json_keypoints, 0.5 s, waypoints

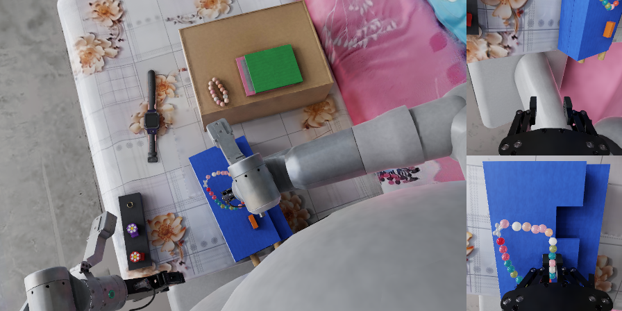R 298 -19 84, 17 2 -98, 13 -99 0, 8. L 154 170 162, -8 -53 -84, 10 -85 53, 36. Camera 130 51 1026, 25 -8 -96, -31 -95 0
{"right": {"points": [276.8, -22.2, 202.4, 295.7, -5.4, 84.2, 299.4, -33.2, 84.2]}, "left": {"points": [164.2, 234.4, 262.9, 157.1, 146.9, 176.5, 151.6, 194.0, 147.3]}}

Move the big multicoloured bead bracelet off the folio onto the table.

{"right": {"points": [277.1, -35.8, 227.5, 295.6, -22.7, 109.3, 298.3, -42.6, 109.2]}, "left": {"points": [164.6, 234.5, 262.8, 157.4, 147.1, 176.3, 151.9, 194.0, 147.2]}}
